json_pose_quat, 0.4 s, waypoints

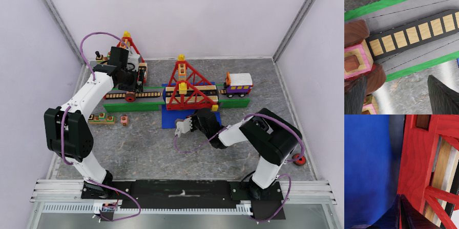R 360 -82 39, 75 43 -50, 51 9 85, 0. L 418 197 151, 53 -22 -82, -28 -96 8, 56. Camera -110 4 850, 49 3 -87, 1 -100 -3
{"right": {"position": [0.360, -0.082, 0.039], "rotation": [0.211, 0.497, 0.709, 0.454], "gripper": 0.000}, "left": {"position": [0.418, 0.197, 0.151], "rotation": [0.080, 0.946, -0.126, 0.288], "gripper": 0.056}}

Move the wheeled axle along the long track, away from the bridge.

{"right": {"position": [0.360, -0.082, 0.040], "rotation": [0.214, 0.499, 0.708, 0.452]}, "left": {"position": [0.424, 0.227, 0.155], "rotation": [0.020, 0.942, -0.028, 0.333], "gripper": 0.055}}
